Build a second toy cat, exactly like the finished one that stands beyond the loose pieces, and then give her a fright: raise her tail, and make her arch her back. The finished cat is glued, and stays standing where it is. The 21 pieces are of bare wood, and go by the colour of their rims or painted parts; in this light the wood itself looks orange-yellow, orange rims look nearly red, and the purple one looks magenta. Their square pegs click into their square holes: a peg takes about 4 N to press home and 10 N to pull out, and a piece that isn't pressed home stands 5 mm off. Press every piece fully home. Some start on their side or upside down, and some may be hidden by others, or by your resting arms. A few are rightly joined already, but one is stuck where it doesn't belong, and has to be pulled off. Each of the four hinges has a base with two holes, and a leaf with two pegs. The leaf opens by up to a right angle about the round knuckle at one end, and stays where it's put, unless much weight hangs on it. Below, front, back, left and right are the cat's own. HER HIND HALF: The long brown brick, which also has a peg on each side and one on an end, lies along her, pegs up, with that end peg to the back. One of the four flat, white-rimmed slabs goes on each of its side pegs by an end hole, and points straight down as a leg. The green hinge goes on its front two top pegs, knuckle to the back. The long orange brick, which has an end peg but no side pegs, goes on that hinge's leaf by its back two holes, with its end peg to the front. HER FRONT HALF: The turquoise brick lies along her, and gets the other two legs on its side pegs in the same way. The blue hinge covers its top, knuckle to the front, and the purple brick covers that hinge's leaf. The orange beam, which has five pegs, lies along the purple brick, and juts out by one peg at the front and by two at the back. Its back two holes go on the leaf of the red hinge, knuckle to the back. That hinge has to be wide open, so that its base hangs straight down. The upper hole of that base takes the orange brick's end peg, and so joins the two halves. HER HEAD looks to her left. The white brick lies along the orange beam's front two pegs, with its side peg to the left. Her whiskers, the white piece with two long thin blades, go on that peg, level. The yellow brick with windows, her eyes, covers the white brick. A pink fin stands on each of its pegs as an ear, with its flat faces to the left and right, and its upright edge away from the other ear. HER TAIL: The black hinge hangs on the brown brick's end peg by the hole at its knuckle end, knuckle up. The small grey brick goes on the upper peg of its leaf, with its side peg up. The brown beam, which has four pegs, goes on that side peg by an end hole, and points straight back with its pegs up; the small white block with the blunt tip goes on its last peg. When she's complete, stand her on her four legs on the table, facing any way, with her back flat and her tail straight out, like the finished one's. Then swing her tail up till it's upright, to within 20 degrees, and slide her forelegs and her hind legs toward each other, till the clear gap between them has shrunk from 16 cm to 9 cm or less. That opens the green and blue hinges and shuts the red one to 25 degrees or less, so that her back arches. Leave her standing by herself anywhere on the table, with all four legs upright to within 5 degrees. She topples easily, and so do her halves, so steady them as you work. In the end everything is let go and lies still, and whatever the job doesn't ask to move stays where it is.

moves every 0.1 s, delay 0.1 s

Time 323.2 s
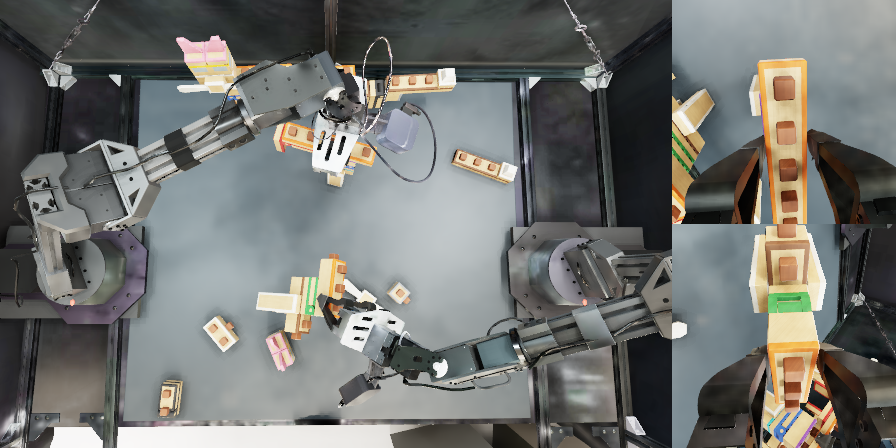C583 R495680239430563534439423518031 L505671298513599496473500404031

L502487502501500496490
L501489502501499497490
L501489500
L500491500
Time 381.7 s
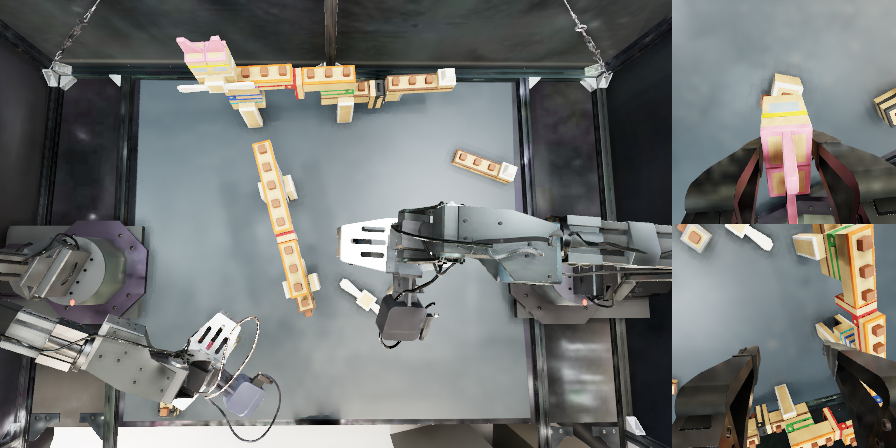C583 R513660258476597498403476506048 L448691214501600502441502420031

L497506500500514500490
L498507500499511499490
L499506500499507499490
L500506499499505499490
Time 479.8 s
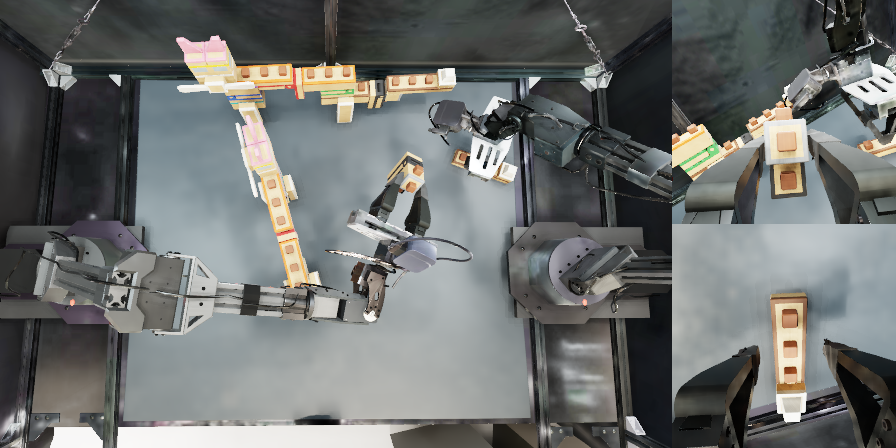C583 R576712310501600502537498593049 L537670284533496594590532470031

L490484514503492493490
L491484513502493494490
L492484511502494495490
L493484510502495495490
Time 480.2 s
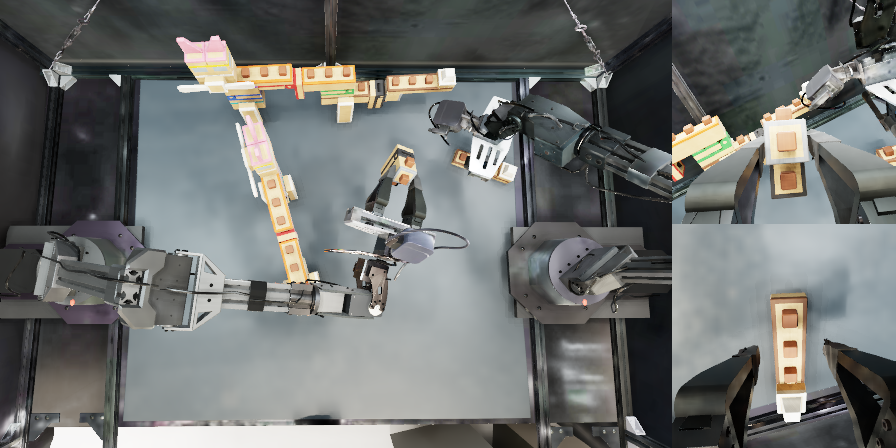C583 R576712310501600502537498593049 L535671287525494597593530477031

L494485509503495495490
L494484508503495495490
L493483509502495494490
L494483507502496495490
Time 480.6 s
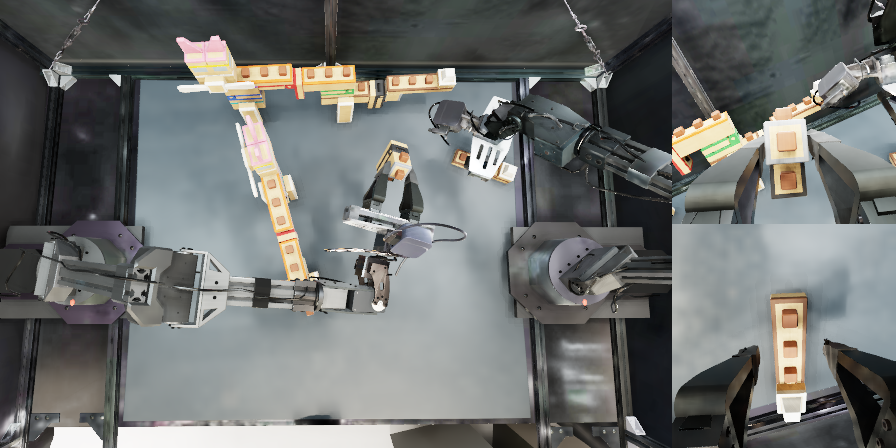C583 R576712310501600502537498593049 L533672290519493598594529484031

L496482506502498495490
L498483504502499496490
L499482503502500496490
L499482503502500496490
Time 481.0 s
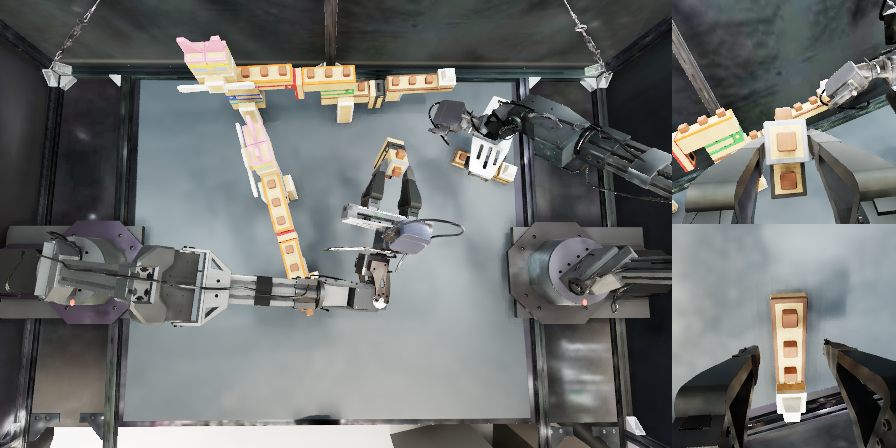C583 R576712310501600502537498593049 L532672291516492598595528486031

L499482502502500496490
L499483502502500496490
L499485502501500497490
L499487501
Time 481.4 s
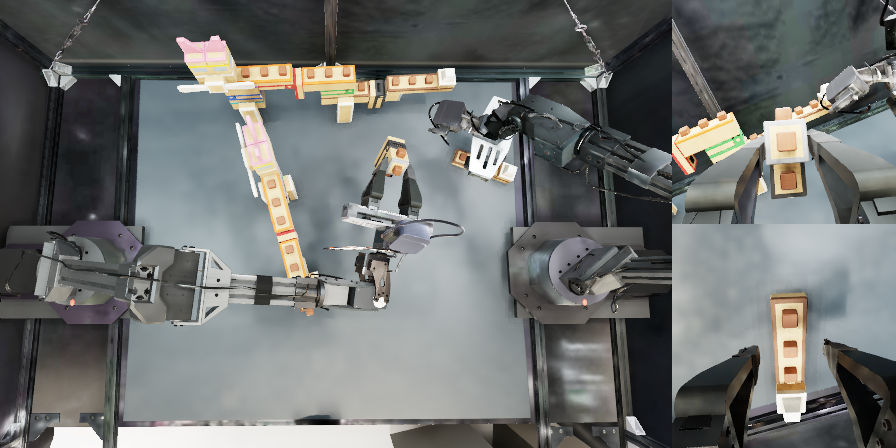C583 R576712310501600502537498593049 L532671291516491598595527487031

L499490501
L500496500
L500498499
hold
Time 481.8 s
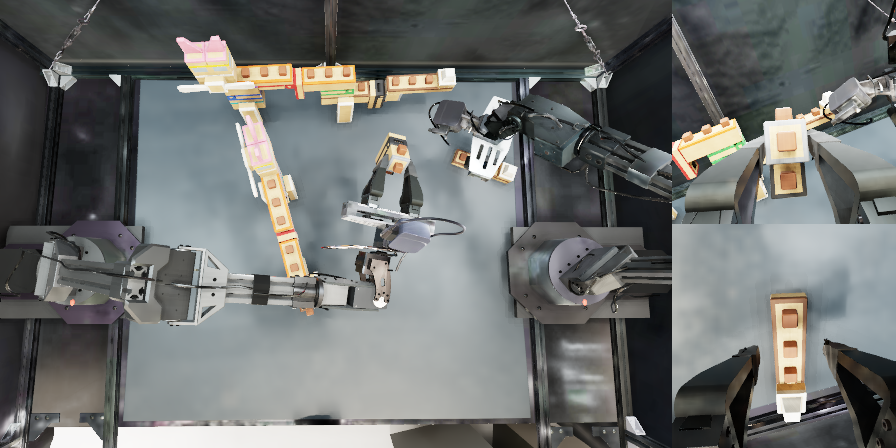C583 R576712310501600502537498593049 L532668292516490598596525487031

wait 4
R500503500
R500506500
R499507500
R500507500
R501507500
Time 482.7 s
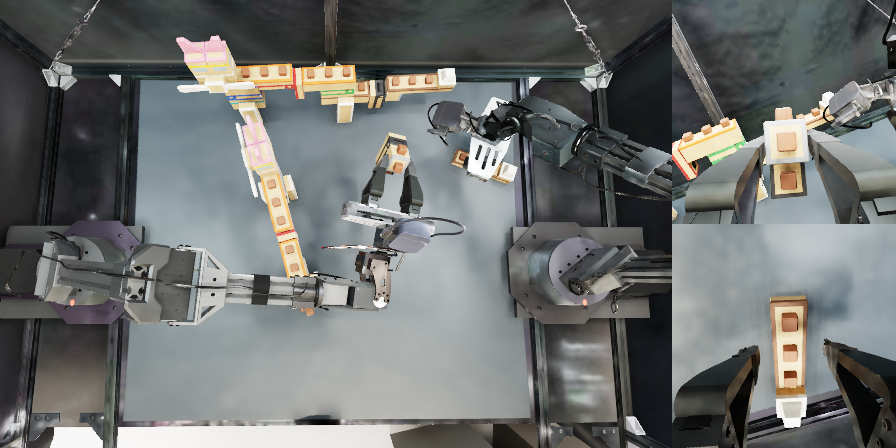C583 R576713310500600502537498593049 L532668292516490598596525487031

R500507500
R501506500
R501505500
R501505500
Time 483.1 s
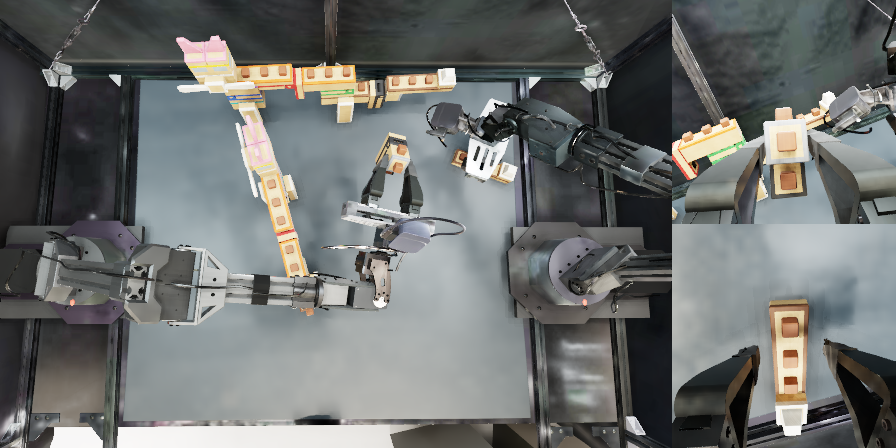C583 R576715310500600502537498593049 L532668292516490598596525487031

R500506500
R500505500
R501505500
R501505499
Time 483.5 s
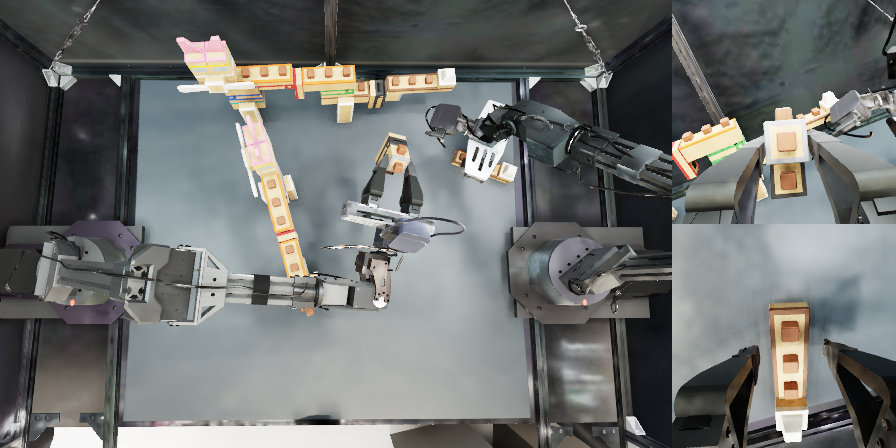C583 R576717310500600502537498593049 L532668292516490598596525487031

R501505499
R501505500
R501505500
R501504500
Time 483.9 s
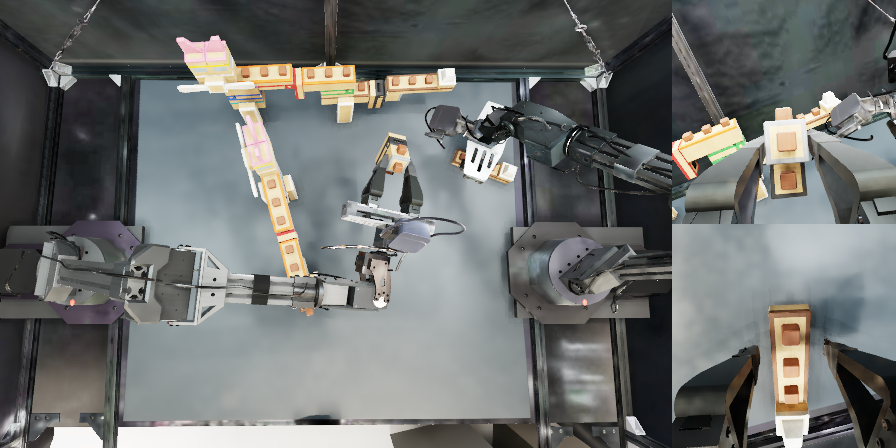C583 R576718310500600502537498593049 L532668292516490598596525487031

R500504500
R501505499
R501505500
R501504499
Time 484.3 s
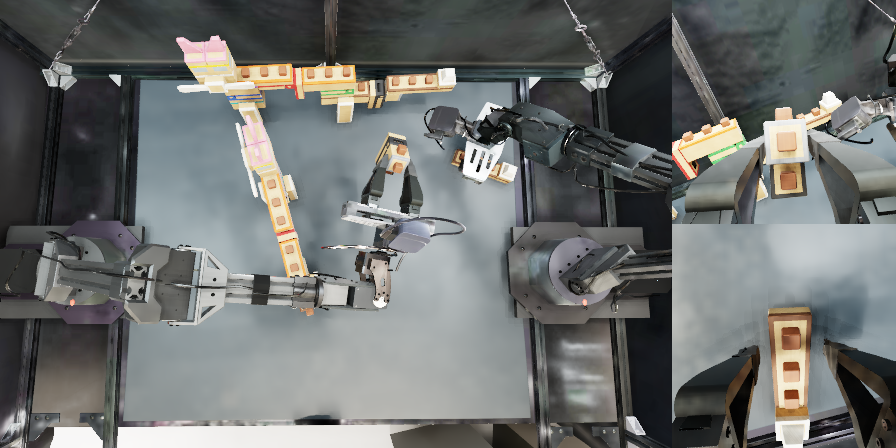C583 R576719310500600502537498593049 L532668292516490598596525487031

R500503500
R501502500
hold
hold
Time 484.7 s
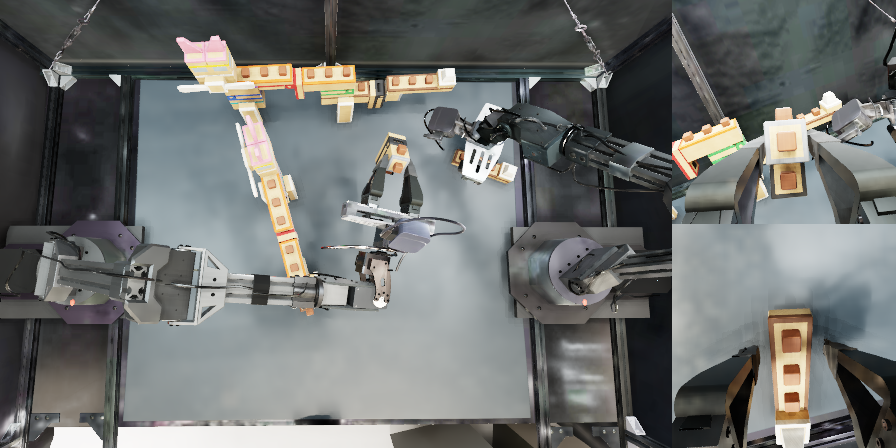C583 R576720310500600502537498593049 L532668292516490598596525487031

hold
R500500499501500500460
R500500499501500500460
R499499500500500501465
R500499500500500501470
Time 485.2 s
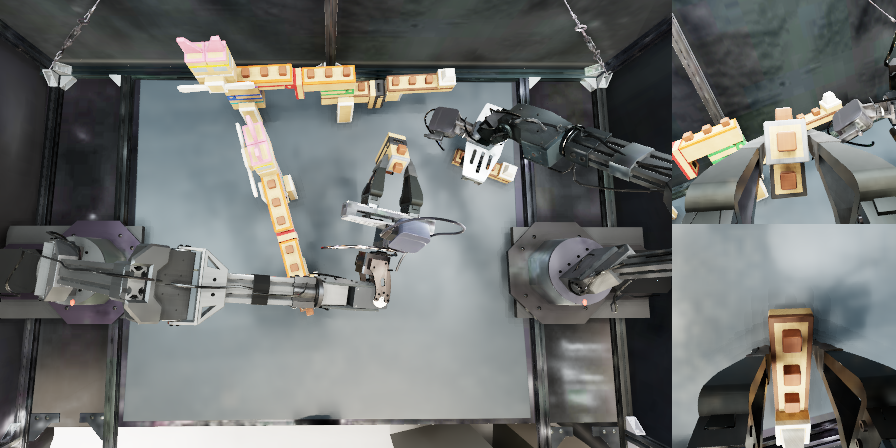C583 R576720310501600502537498593031 L532668292516490598596525487031

R499499500500499501470
R500500500500500500470
R498494500500502501490
R498488501500503501490
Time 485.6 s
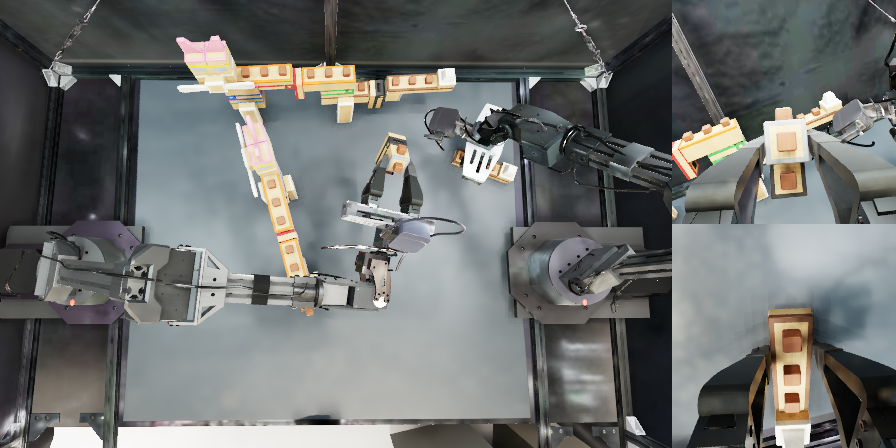C583 R576720310500600502537498593031 L532668292516490598596525487031

R497483502500504501490
R495481503500506501490
R492480504500507502490
R492479504500507502490
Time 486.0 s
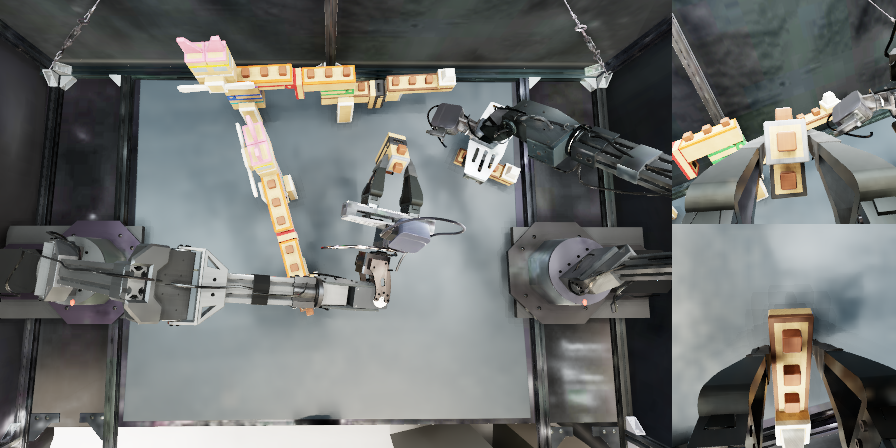C583 R576716309501600500542500591031 L532668292516490598596525487031

R491479504499508503490
R490479503499509503490
R490480503499510503490
R492484503500507502490
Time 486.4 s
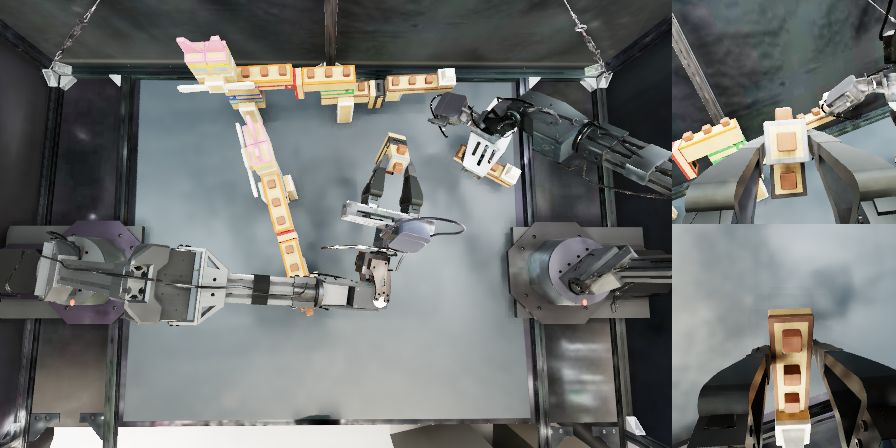C583 R574711309499600498551503586031 L532668292516490598596525487031

R491484503499507502490
R490483503498509503490
R488480503498511503490
R489482503499509503490
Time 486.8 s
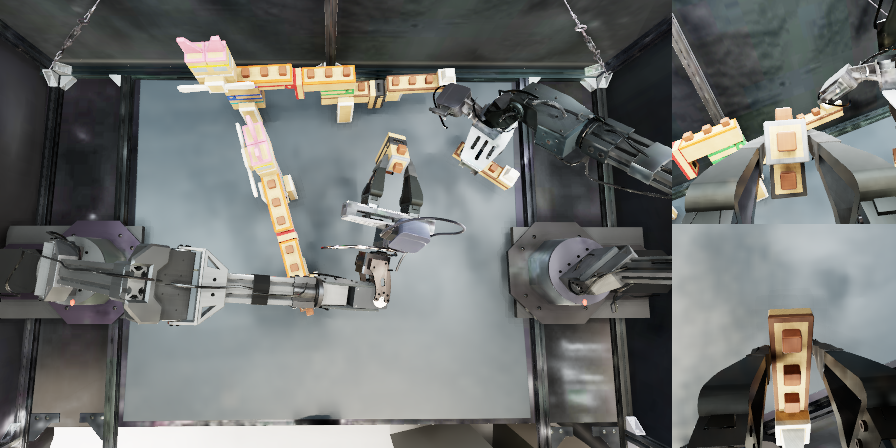C583 R573707308497600495560506580031 L532668292516490598596525487031

R489482503499509503490
R489481502499510503490
R488480502498511503490
R488480501498510503490
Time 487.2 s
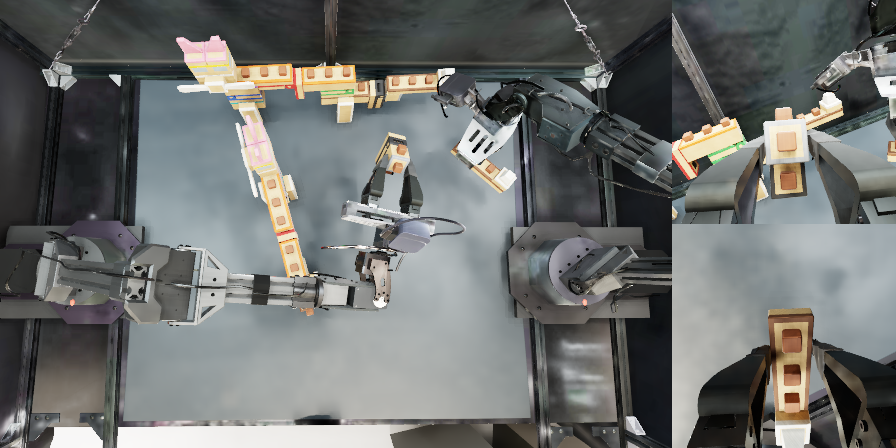C583 R571703308495600493568509573031 L532668292516490598596525487031

R488480501498509503490
R488480501498509503490
R487479501497509503490
R487479500497509503490
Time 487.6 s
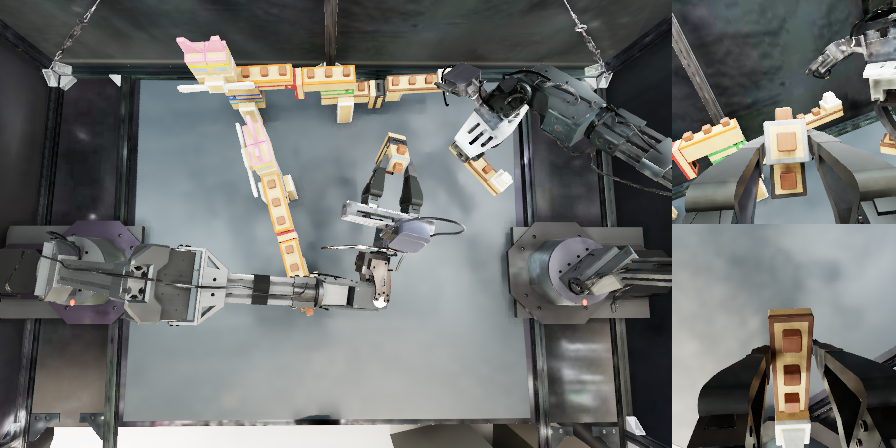C583 R568698307492599489577514562031 L532668292516490598596525487031

R490483501499507503490
R490483501499506503490
R488481501498507503490
R487480501497508503490
